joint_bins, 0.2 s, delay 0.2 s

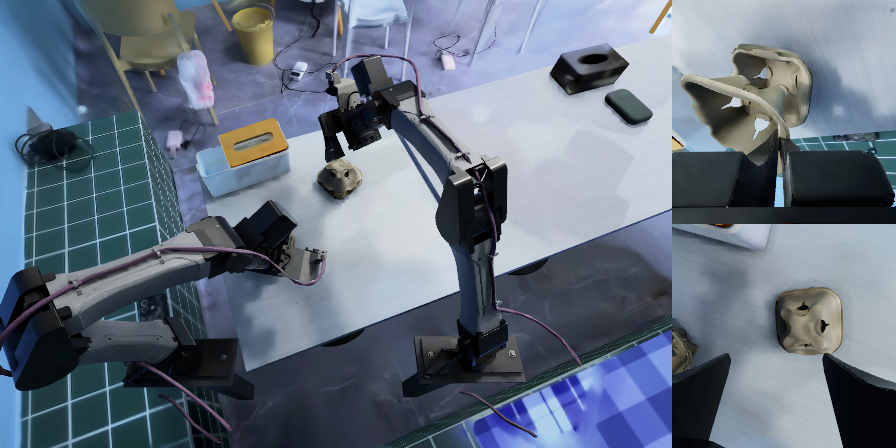R joints 25 127 121 -51 -20 -4, 452 -35 159, 32 53 -78, 62 -75 -25, 86. L joints -53 71 50 -45 -10 52, 201 140 116, 37 -20 -91, -90 18 -40, 2. Camera -142 -7 858, 49 -2 -87, -1 -100 1

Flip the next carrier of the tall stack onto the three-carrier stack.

129 129 125 131 131 124 255 127 128 128 129 128 128 0
